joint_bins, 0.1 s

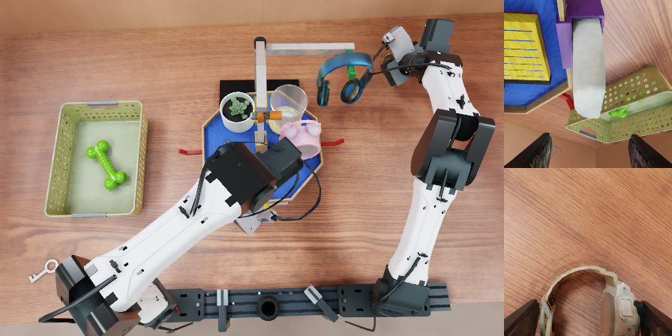R joints -13 148 122 -29 -14 -45, 616 -365 30, 60 9 -80, 49 -83 27, 63. L joints -51 90 87 -91 -28 80, 221 108 221, 31 36 -88, -75 66 1, 49. Camera 33 31 895, 32 0 -95, -2 -100 -1

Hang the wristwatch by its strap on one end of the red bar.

128 128 127 129 128 128 58 134 127 127 128 128 128 137
